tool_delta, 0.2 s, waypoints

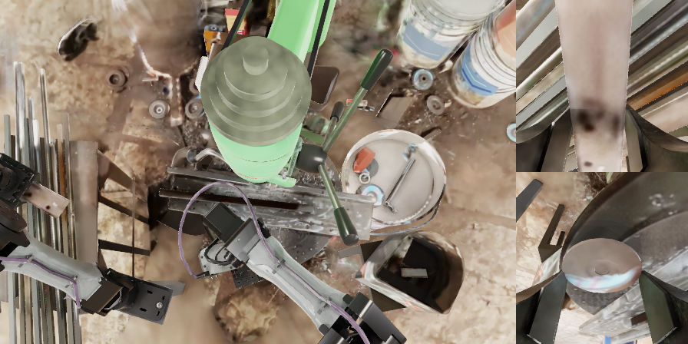R 14 939 64, -2 100 -5, -32 4 95, 76. L -600 1002 225, -28 95 15, 48 0 87, 50. Camera 965, 0 96 26, 100 0 0

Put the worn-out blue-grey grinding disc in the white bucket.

R501502471495502501459 L501500500500501500459
